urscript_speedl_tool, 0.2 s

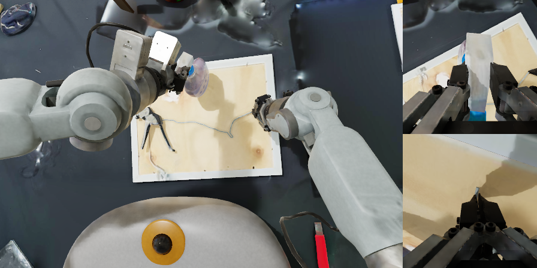R 5 824 125, -34 93 17, 28 27 -92, 2. L -147 602 197, 19 88 43, 90 1 -43, 18. Camera 848, -18 98 8, 98 18 0

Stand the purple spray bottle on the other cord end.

speedl(in_tool([-0.003, -0.001, 0.001, 0.00, 0.00, 0.00]), a=5) # right
rq_move(255) # right
speedl(in_tool([-0.089, 0.239, -0.046, 0.27, 0.00, -0.46]), a=5) # left
rq_move(255) # left
